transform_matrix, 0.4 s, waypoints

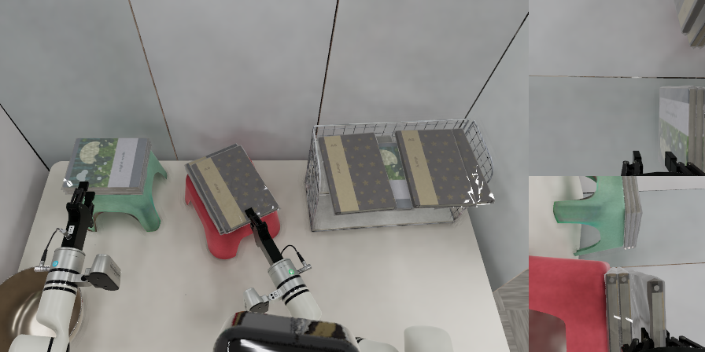R 458 27 171, 89 45 -2, 2 0 100, 14. L 466 375 262, 100 0 -1, -1 0 -100, 34. Camera -2 3 1048, 54 -1 -84, -1 -100 0
right matrix: -0.454 0.019 0.891 0.458 0.891 0.000 0.454 0.027 0.009 1.000 -0.017 0.171; gripper: 0.014
left matrix: 0.000 -0.009 1.000 0.466 -1.000 0.005 0.000 0.375 -0.005 -1.000 -0.009 0.262; gripper: 0.034

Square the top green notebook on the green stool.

right matrix: -0.446 0.014 0.895 0.458 0.895 0.000 0.446 0.029 0.006 1.000 -0.013 0.155; gripper: 0.000
left matrix: 0.001 -0.010 1.000 0.467 -1.000 -0.001 0.001 0.376 0.000 -1.000 -0.010 0.262; gripper: 0.035
